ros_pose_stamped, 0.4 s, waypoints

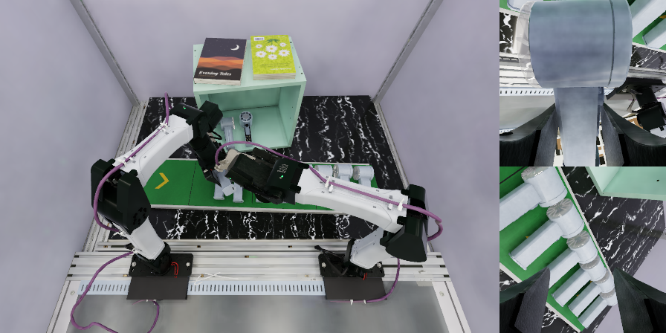R 239 -47 227, 74 5 -67, 63 -41 66, 59. L 232 98 178, -12 -31 -95, 44 -87 23, 37. Camera -117 8 853, 51 1 -86, 1 -100 -1
right_pose: {position: {x: 0.2387, y: -0.0466, z: 0.2269}, orientation: {x: 0.762, y: 0.505, z: 0.352, w: 0.202}}
right_gripper: {position: 0.0588}
left_pose: {position: {x: 0.2324, y: 0.0979, z: 0.1776}, orientation: {x: 0.962, y: 0.216, z: -0.091, w: 0.138}}
left_gripper: {position: 0.0374}

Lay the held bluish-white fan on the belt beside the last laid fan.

right_pose: {position: {x: 0.2734, y: -0.0270, z: 0.1986}, orientation: {x: 0.827, y: 0.394, z: 0.381, w: 0.128}}
right_gripper: {position: 0.0580}
left_pose: {position: {x: 0.2591, y: 0.1562, z: 0.1585}, orientation: {x: 0.988, y: 0.129, z: 0.021, w: 0.087}}
left_gripper: {position: 0.0000}
